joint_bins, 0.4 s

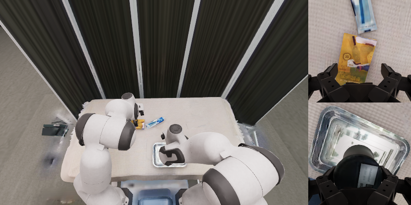R joints 22 -13 3 -171 2 157 -47, 283 -118 94, -1 -1 -100, 42 -91 0, 79. L joints -36 20 26 -130 -24 149 42, 538 151 90, 4 -8 -100, -98 -21 -2, 85. Camera -84 -8 1099, 63 1 -78, 1 -100 0

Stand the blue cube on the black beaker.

128 133 128 128 128 133 128 117 123 133 135 134 137 124 111 254
